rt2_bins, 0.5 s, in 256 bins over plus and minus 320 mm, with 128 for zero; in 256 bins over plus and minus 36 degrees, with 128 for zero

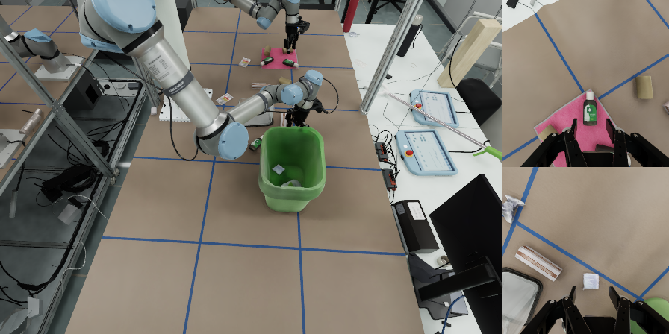R 579 -245 57, -17 -11 -98, 54 -84 0, 71. L 591 404 105, 9 -6 -99, -53 -85 0, 61. Camera 425 -1125 1021, -4 57 -82, 100 5 -1

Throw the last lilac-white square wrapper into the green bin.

0 126 127 119 127 129 121 50 128 128 128 128 128 128 79
